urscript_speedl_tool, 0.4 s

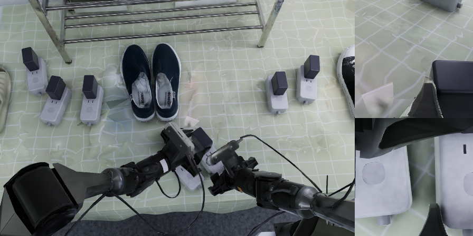R 116 825 192, -29 88 38, 82 2 58, 50. L 57 780 262, 74 40 55, 60 -1 -80, 56. Camera 854, 0 92 39, 100 0 0

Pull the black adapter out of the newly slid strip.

speedl(in_tool([0.004, -0.006, 0.000, 0.03, 0.03, -0.03]), a=5) # right
rq_move(153) # right
speedl(in_tool([0.002, -0.002, 0.000, 0.00, 0.00, 0.00]), a=5) # left
rq_move(217) # left
